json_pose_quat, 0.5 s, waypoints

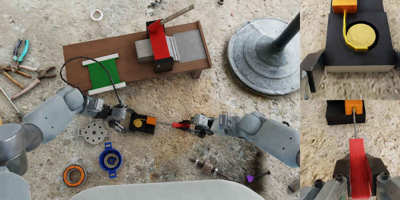R 349 -121 30, 18 80 -57, 98 -22 0, 18. L 374 53 16, -16 -74 -65, -97 22 -2, 70. Camera 104 7 1197, 29 -2 -96, -5 -100 0
{"right": {"position": [0.349, -0.121, 0.030], "rotation": [0.290, -0.692, -0.555, -0.360], "gripper": 0.018}, "left": {"position": [0.374, 0.053, 0.016], "rotation": [0.322, 0.564, -0.712, 0.266], "gripper": 0.070}}

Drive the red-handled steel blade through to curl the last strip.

{"right": {"position": [0.351, -0.109, 0.033], "rotation": [0.291, -0.691, -0.555, -0.362], "gripper": 0.000}, "left": {"position": [0.368, 0.061, 0.009], "rotation": [0.318, 0.569, -0.713, 0.257], "gripper": 0.029}}
